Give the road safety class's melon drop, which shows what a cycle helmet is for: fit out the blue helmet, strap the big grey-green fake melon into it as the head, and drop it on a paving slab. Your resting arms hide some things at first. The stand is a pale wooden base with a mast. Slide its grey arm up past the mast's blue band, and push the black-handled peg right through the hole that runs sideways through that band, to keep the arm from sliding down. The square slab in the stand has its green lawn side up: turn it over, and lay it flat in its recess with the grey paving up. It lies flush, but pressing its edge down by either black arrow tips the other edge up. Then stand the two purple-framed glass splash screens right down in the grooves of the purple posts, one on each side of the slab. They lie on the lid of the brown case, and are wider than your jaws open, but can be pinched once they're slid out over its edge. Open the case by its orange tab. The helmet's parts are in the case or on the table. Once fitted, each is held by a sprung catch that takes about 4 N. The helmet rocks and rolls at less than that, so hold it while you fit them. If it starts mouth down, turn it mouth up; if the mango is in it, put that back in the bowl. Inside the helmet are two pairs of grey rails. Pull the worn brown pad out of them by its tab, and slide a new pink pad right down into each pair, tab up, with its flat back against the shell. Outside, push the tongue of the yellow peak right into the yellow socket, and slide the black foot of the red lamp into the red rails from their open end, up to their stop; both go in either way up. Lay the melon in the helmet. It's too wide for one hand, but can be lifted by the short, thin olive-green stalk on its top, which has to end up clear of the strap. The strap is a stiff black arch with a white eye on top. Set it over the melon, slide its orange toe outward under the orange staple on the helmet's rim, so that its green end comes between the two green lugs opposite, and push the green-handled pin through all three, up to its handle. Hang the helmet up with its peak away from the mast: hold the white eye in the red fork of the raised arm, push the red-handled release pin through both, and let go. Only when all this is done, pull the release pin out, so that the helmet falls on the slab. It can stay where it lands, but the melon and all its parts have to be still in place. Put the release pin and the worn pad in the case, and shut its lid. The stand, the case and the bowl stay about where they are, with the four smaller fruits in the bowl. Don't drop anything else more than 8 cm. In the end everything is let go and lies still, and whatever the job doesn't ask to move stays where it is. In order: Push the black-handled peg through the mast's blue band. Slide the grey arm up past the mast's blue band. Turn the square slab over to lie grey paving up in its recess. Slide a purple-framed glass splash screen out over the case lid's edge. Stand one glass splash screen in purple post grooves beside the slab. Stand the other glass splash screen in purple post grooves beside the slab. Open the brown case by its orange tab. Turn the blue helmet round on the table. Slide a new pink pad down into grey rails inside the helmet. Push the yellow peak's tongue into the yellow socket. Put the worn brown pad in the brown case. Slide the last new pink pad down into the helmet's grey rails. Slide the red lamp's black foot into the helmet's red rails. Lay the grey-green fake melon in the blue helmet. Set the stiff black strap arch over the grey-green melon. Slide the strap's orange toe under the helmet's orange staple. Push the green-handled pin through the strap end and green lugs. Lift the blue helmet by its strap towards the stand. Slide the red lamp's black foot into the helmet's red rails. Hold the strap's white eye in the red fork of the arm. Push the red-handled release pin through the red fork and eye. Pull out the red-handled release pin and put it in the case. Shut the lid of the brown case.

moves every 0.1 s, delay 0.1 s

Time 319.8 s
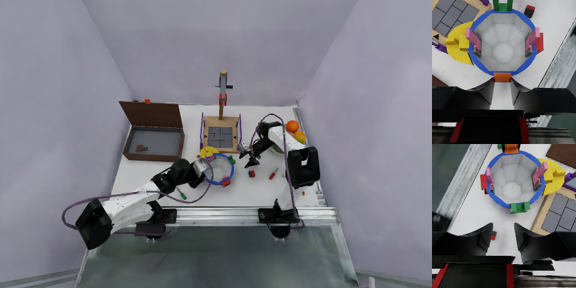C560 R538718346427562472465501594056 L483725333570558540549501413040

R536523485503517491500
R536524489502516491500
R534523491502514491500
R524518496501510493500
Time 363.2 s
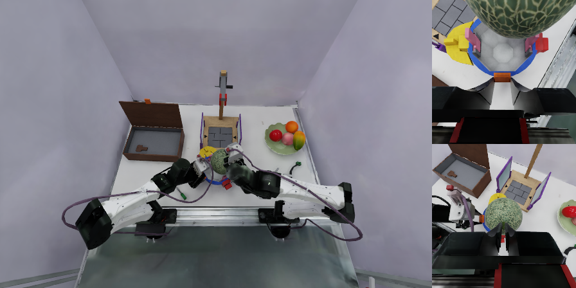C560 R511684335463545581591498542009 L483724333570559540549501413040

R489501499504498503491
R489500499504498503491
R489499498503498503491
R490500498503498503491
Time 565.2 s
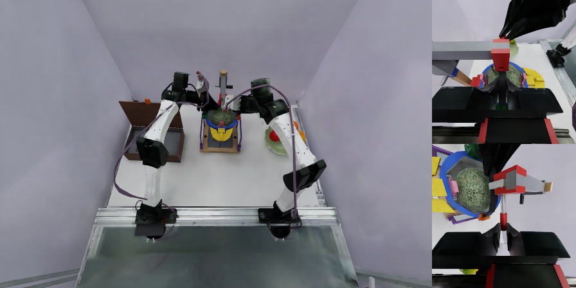C560 R529662401452559565507429570016 L503670404599516497496502400018

R505498500
R505498500
R504499500
R503500500
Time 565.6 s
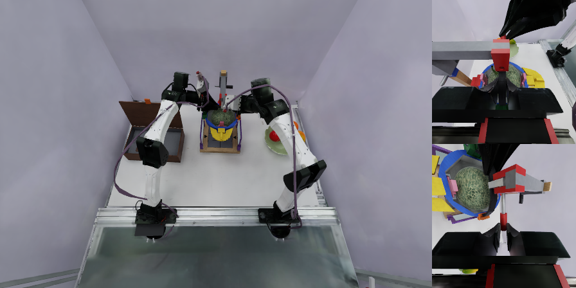C560 R530661401453559566507428569016 L503670404599516497496502400018

R502500500
hold
hold
hold
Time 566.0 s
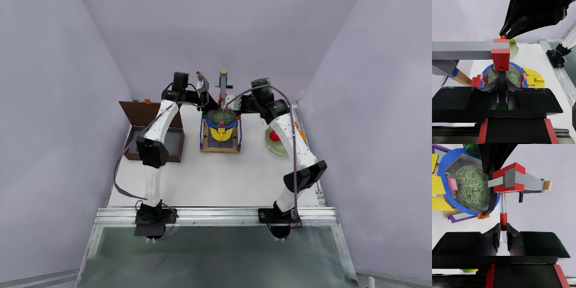C560 R530661401453559566507428569015 L503670404599516497496502400018

hold
R503501500
R506501499
R506501499
R504502500
R500503502
R498506502
R498506502
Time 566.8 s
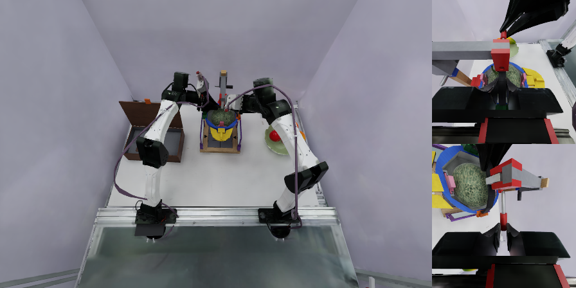C560 R532660401454558567508427568015 L503670404599516497496502400018

R498506502
R498505502
R498506502
R498506502
R498505502
R498505502
R498505502
R498505502
R498505502
R499504502
R499502501
hold
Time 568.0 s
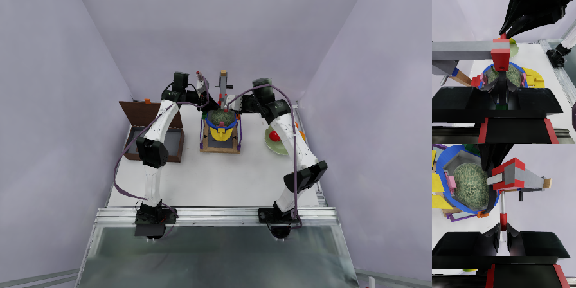C560 R531661401454559566507428569015 L503670404599516497496502400018

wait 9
R501499501500501500490
R501498502500502499490
R501498502
R501498502
R501500502
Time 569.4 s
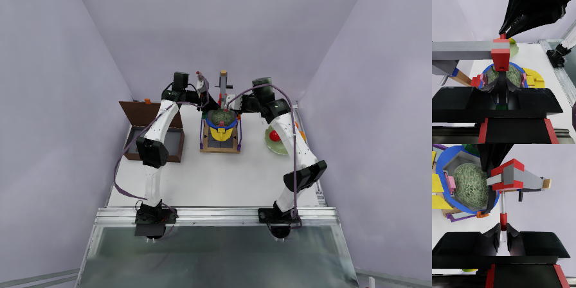C560 R531661401454559566507428569015 L503670404599516497496502400018

R501501501
R501501502
hold
hold
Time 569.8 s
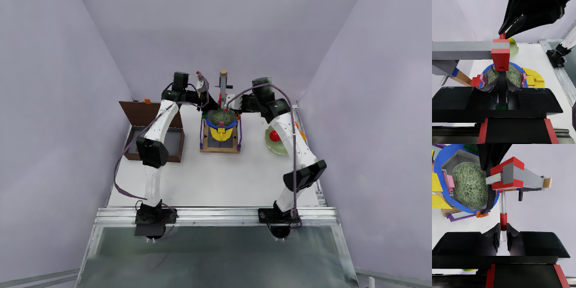C560 R532661402455559567507428569015 L503670404599516497496502400018

hold
hold
hold
hold
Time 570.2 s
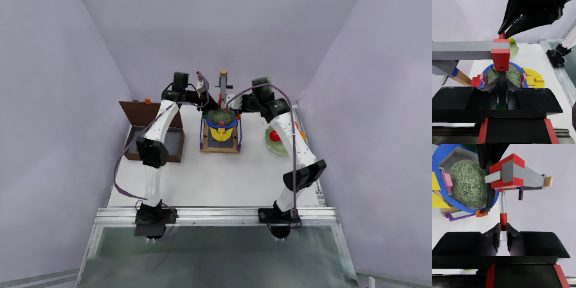C560 R532661402456560567507428569015 L503670404599516497496502400018

R499500499500498500490
R498500498500496499490
R498500498500496499490
R497500498500496499490
R497500498500497499490
R497500498
R497500499
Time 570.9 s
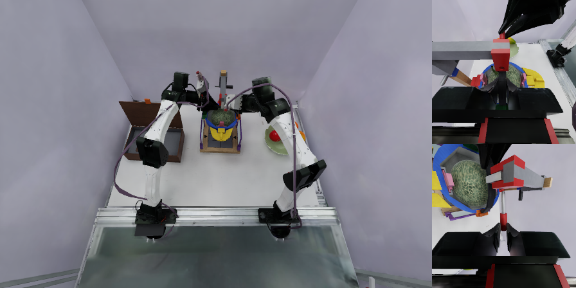C560 R532661402455560566506428569015 L503670404599516497496502400018

R498500499
hold
hold
hold
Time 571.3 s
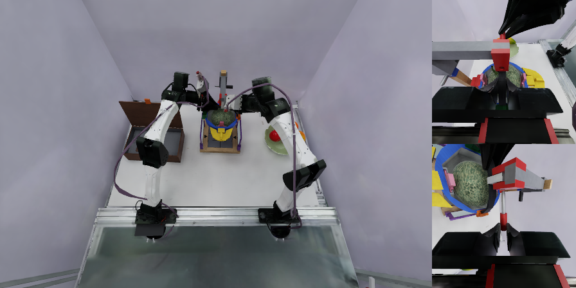C560 R531661401454560566504428569016 L503670404599516497496502400018

hold
R499501501
R499501501500501500490
R498501501
R497501502
R495500502
R494500501
R495499500
R497499500
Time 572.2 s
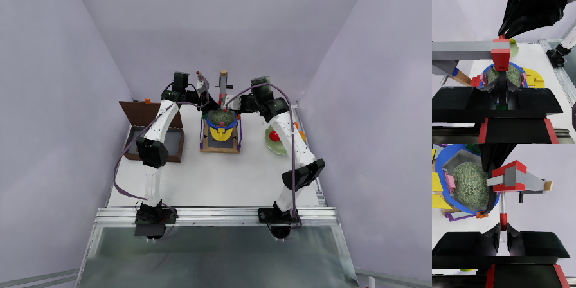C560 R530661402454560565504428569015 L503670404599516497496502400018

hold
hold
hold
hold
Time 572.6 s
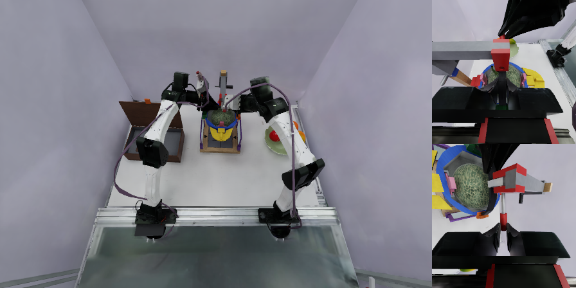C560 R530661402454560565504428569015 L503670404599516497496502400018

hold
hold
hold
hold
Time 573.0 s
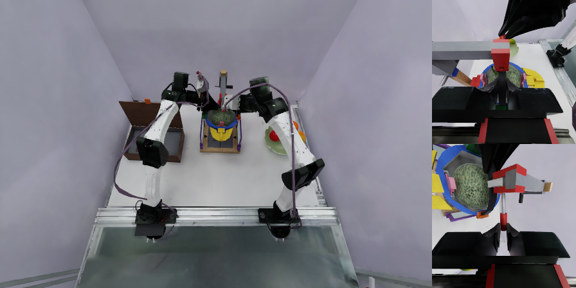C560 R530661402455561566504428569015 L503670404599516497496502400018

R496500501
R492500501
R489500501500501501490
R486501502
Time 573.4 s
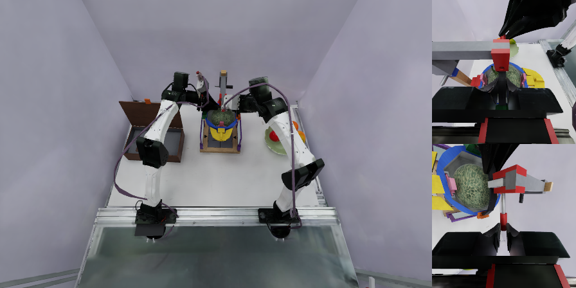C560 R529661401456561566505429570015 L503670404599516497496502400018

R485501502
R485501502
R488500502
R489500502501501501490
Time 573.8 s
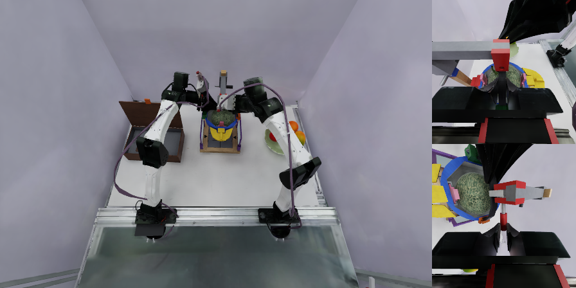C560 R524661402455561566506429570015 L503670404599516497496502400018

R489501501
R489501501
R489501500500500502490
R488500500500498502490
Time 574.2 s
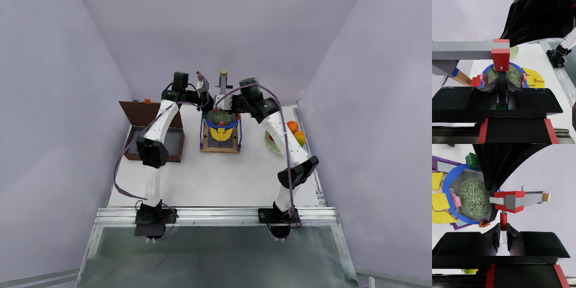C560 R521662402455560566506428569016 L503670404599516497496502400018

R489500498500497503490
R488500497500496503490
R487500496500496503490
R485500496499495503490
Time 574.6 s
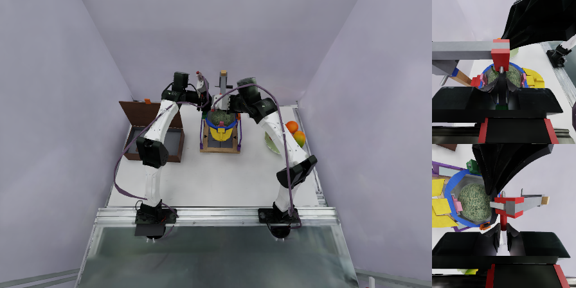C560 R519662402454559566507428569016 L503670404599516497496502400018

R483500495499494504490
R480499494499493504490
R480499494500493504490
R480499494500493504490
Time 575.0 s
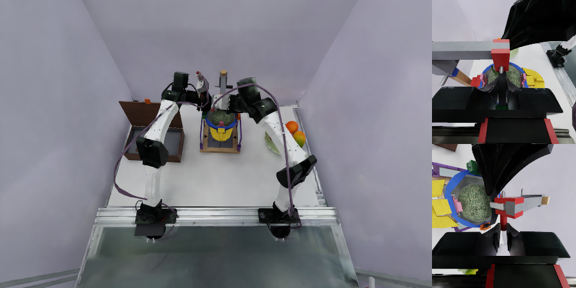C560 R519662402454560566508429570016 L503670404599516497496502400018

R484500496500495503490
R488500497500496502490
R490500498500497502490
R493500499500497501490
R495501500500498501490
R498501501500499500490
R499501501501500500490
hold
R498501501
R498501501
R498501501
R498501501
R498501501
R498501501
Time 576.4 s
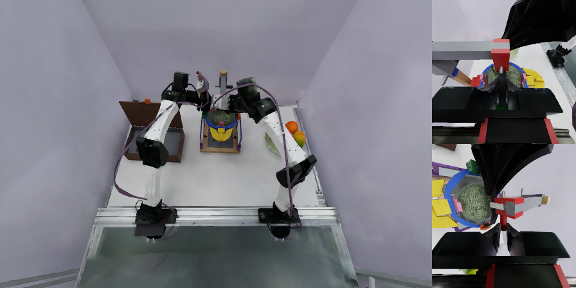C560 R519662402455560567508428569015 L503670404599516497496502400018

hold
L500501501
L500503502501500500490
L499506502
L499508502500500500490
L499507502
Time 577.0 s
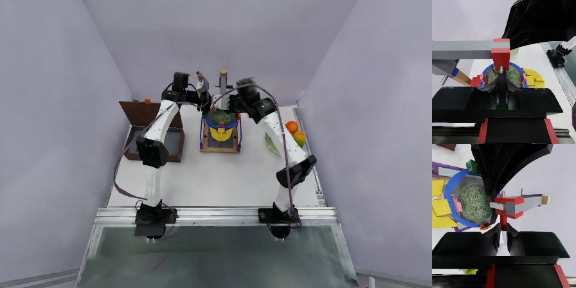C560 R519662402455560567508428569015 L503671404599516496496502400018

L499506502
L499506502
L499506502
L499506502
L499506502
L499506502
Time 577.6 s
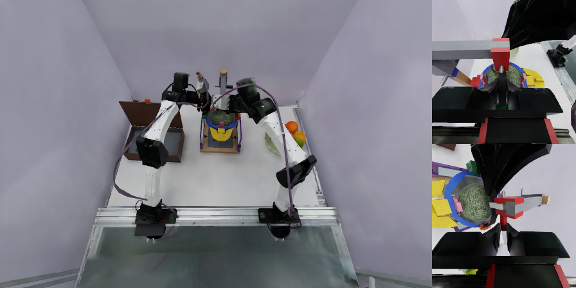C560 R519662402455560567508428569015 L503671404599516496496503400018

L499506501
L499505501
L499505501
L499505501
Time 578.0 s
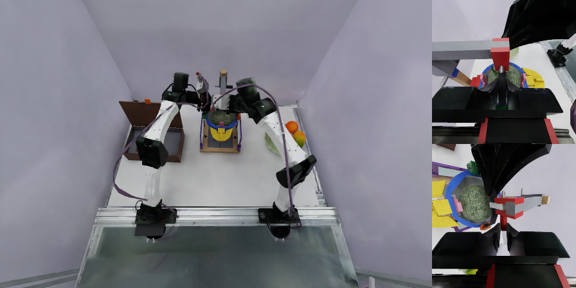C560 R519662402455560567508428569015 L503671404599515496495504400018

L499505501
L499505501
L499505501
L499505501
L499505501
L499505501
L499505501
L499504501
L499504501
L499504501
L499504500
L499504500
L499504500
L499504500
R499501501500499500521 L499504500
R499501501500499500522 L499504500
R499501501500499500520 L499504500
R500504498 L500503501
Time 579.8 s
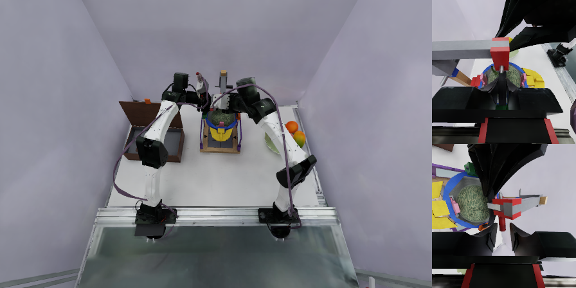C560 R518661403455558568509427568036 L503671404599515496495504400018

R501505497 L500503501
R501505497 L500503501
R501504497 L500503501
R501503497 L500503501
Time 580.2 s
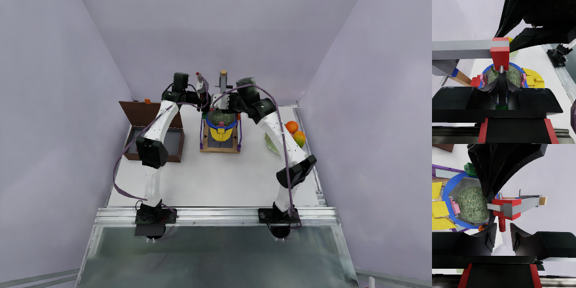C560 R518661403454558568509427568036 L503671404599515496496504400018

R502503498 L500503501
R502503498 L500503501
L500503501
R501498499 L500503501
